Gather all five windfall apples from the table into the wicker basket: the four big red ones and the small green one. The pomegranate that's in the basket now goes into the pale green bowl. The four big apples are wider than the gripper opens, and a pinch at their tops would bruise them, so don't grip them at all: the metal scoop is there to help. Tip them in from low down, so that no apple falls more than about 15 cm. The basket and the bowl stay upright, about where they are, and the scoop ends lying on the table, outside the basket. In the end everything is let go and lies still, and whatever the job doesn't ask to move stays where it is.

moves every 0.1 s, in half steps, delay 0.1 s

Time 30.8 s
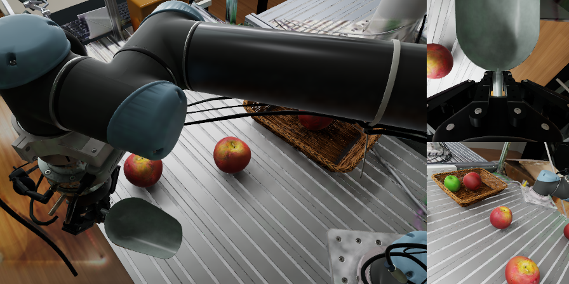C553 R441644314492600503539500592017

R490544431495548490490
R523560426496536492490
R541570425496526494490
R556576428496518494490
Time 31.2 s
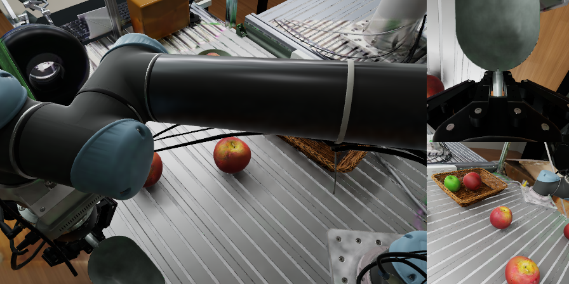C553 R441653302499600501563499578017

R556572430496518496490
R545554447496512498490
R532536460498510500490
R511514481
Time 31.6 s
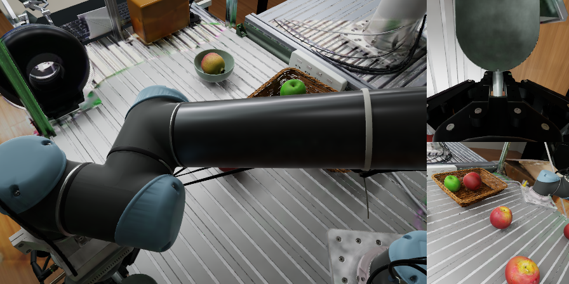C553 R450665291502600499570500571017

R503506490
hold
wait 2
R509508489
R521514481
